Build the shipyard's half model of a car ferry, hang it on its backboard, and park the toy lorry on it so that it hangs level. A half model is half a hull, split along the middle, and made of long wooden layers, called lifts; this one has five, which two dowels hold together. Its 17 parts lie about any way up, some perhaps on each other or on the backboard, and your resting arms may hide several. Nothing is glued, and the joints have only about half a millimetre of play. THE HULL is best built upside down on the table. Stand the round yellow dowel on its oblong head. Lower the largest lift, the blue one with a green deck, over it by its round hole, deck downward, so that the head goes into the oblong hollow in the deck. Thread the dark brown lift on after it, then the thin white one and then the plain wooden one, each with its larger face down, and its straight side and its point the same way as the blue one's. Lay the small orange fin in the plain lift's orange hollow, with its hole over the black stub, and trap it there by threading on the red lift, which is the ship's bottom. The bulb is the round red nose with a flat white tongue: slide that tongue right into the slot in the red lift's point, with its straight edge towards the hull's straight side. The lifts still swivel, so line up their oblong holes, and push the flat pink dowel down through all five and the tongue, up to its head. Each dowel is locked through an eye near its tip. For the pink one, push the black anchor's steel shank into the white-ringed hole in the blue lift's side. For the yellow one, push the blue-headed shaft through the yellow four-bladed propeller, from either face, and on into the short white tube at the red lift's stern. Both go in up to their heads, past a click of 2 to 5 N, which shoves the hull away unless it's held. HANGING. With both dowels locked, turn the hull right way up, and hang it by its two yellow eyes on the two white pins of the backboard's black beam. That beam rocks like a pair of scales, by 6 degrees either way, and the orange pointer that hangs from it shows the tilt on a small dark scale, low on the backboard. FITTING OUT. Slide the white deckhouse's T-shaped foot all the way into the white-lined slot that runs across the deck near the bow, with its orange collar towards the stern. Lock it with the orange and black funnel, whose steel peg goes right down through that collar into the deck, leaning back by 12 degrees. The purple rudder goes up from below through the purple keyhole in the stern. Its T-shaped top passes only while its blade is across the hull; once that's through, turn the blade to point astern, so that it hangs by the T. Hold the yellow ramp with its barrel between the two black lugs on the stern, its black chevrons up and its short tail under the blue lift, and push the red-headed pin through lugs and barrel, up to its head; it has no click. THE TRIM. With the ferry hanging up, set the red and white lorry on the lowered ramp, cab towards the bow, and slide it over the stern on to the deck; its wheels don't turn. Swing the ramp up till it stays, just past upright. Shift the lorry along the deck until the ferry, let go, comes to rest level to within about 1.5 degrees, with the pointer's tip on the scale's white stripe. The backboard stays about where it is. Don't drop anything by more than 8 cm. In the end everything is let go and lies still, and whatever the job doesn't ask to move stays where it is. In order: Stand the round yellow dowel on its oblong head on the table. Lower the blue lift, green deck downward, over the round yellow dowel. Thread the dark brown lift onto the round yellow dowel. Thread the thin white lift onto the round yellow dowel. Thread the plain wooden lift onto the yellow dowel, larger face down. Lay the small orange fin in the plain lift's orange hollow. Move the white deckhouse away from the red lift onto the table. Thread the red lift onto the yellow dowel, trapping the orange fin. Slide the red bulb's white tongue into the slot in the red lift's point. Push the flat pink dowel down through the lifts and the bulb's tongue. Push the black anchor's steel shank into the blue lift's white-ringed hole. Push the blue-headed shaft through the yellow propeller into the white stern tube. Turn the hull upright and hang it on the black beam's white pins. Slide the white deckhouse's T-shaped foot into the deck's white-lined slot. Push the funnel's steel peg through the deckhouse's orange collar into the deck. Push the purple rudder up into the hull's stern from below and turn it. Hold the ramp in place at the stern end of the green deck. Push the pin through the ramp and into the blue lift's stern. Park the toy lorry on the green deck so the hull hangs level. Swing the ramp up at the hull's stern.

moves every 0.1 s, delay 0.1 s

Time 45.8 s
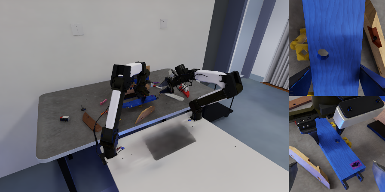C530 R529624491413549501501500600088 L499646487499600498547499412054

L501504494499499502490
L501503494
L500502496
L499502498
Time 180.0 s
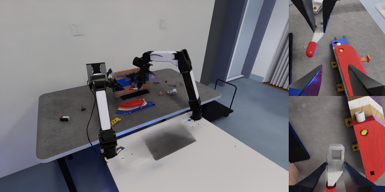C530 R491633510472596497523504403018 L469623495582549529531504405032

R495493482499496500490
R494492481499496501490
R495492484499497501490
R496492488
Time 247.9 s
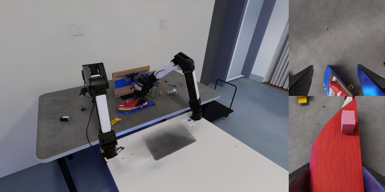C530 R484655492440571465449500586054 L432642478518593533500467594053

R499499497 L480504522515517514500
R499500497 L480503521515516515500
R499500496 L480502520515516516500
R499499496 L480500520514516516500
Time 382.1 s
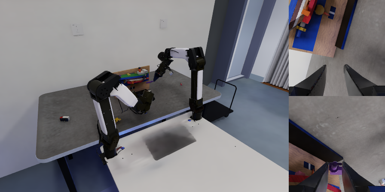C530 R519628530448585489496485401015 L491635476469529591540590485022

R478495480498493504490 L497498495502498504500
R474496476497492504490 L497499499
R468497470496490504490
R477494480498493504490
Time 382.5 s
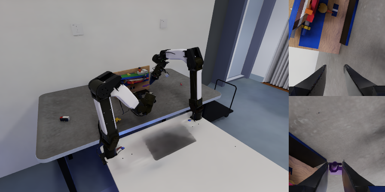C530 R511630521452586481505481402015 L491635475468526591537592486022

R479494479498493504490
R477495474497492504490
R472497466496490503490
R480494477497493504490
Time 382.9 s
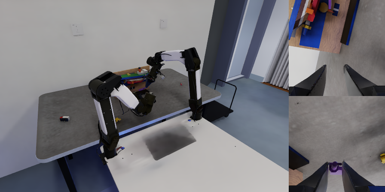C530 R505633513456586475514479403015 L490635475467526591537592487022

R482494476497494504490
R480496471497493503490
R477497465496491503490
R483495475497493504490
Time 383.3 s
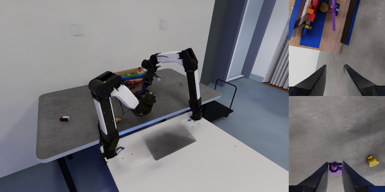C530 R499636503461587469522476405015 L490635475467526591537592487022

R486493480497495504490
R487493480497495504490
R488493479497495504490
R489492483497496504490
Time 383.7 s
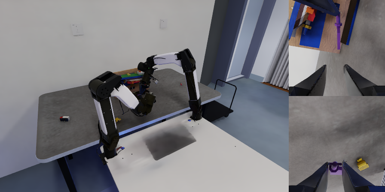C530 R496637496465587466528475407015 L490635475467526591537592487022

R490492486497497504490
R491492487497497504490
R492491488497497504490
R492491489497497504490
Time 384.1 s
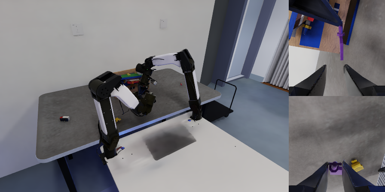C530 R494638493467587464530474408015 L490635475467526591537592487022

R493491488497498504490
R493491488497498504490
R494490490497498504490
R495490493497499505490
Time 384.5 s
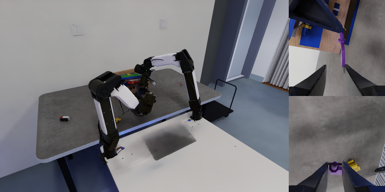C530 R493639491468587463532474409015 L490635475467526591537592487022

R495490495497499505490
R495489495497499505490
R495488495497499505490
R495489495497499505490
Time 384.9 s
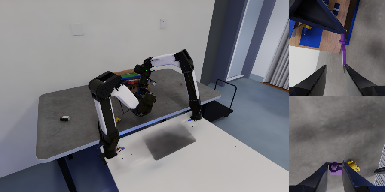C530 R493639490467587463532473409015 L490635475467526591537592487022

R496491496498499504490
R497493498499500503490
R499496499
R499498499
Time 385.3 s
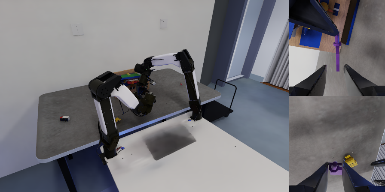C530 R492636490465585462534473410015 L490635475467526591537592487022

hold
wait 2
L497502508
L494504515
L496504514
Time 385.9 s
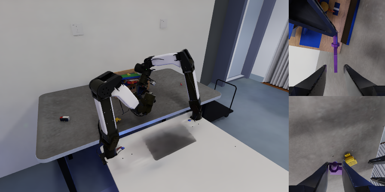C530 R492636489464585462533473410015 L489636477465526590537592488022

L498502512
L499502512
L499502511
L500501510
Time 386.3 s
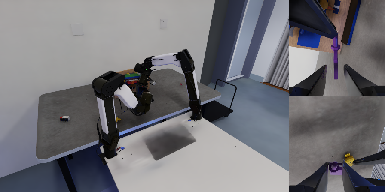C530 R492636489464585461533473410015 L487637481466526590537592487022

L499500509
L500500507
L500501507
L500501508
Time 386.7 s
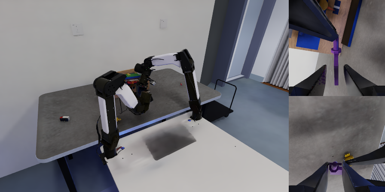C530 R492636489464585461533473410015 L486637483466526590537592488022

L500501508
L501500505
L502499503
L502499502500502500478
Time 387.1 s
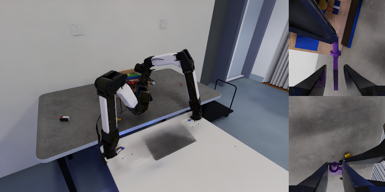C530 R492636489464585461533473410015 L486638485466526590537592487022

L502499502500502500478
L502499502500501500492
L502499501
L502499501
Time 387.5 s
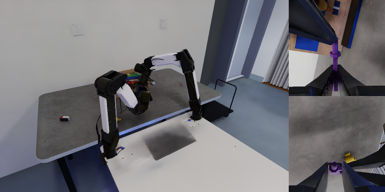C530 R492636489464585461533473410015 L486638485466526590536592487005

L502499501
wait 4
R501500499500500500514
R501500500500500500513
R500500500500500500510
L498502499
L498503499
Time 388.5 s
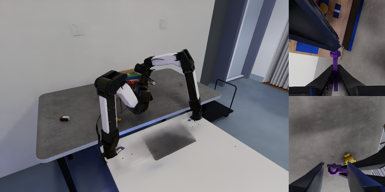C530 R492636489464585461533473410027 L487637486467526591537592487005

L498502499
L498501499
L498501499
L498501499
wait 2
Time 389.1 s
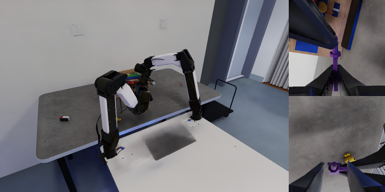C530 R492636489464585461533473410027 L486638485467526591536592487005

hold
R504490504
R509481509
R512475513501497502540 L498498509504498493496
R514474515502494504540 L496495518508495487496
R513479516504490508540 L496493523510493483496
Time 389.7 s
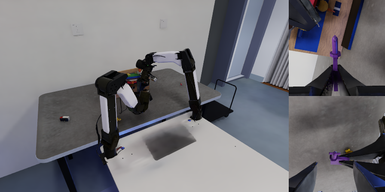C530 R495628494463585462535475410061 L485638488465525590542590492005

R511485516506486512527 L496492524511494482496
R508490515508485515515 L495493523512494482496
R506493515509484516500 L494493523512494482496
R504494515510485516500 L493493523513495482496
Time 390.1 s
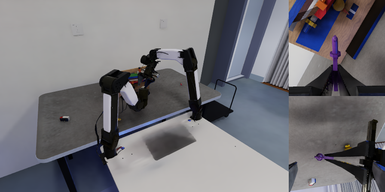C530 R499623501455581462552489415088 L482636497460520590561579509005

R504495515510485516500 L492493524513495482496
R504495514512485516500 L491494523513495482496
R504495514512486516500 L490494523513495482496
R505494514513486516500 L488495522513495483496
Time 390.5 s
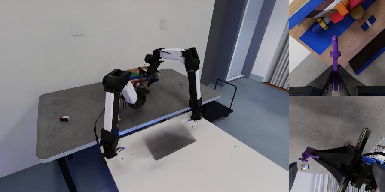C530 R501622507447576463565509425088 L477634505456515589574562526005

R505494514514486516500 L487494522514495483496
R505494514515487515500 L486495522514496484496
R505494514515487515500 L486495521515496484496
R506494514516487515500 L485496520515496484496
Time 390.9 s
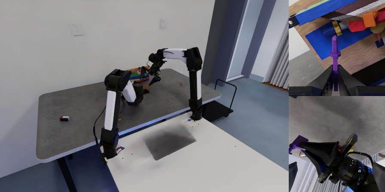C530 R504620512439571466572532438088 L470632513451509587582540542005

R507494514517488515500 L484496520515497484496
R507494514517488515500 L480496524514497486496
R506493513518488514500 L478497527514497487496
R506493513518488514500 L483498525509499492496
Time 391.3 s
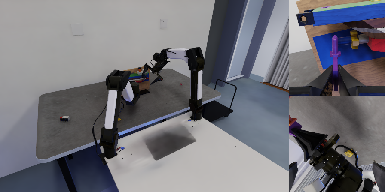C530 R508619517431566470572554455088 L462631522446503584584515553005

R507493513519489514500 L488499523504501497496
R507493512519489514500 L496500514
R507493512520489513500 L500503506
R508492512520489513500 L503504502
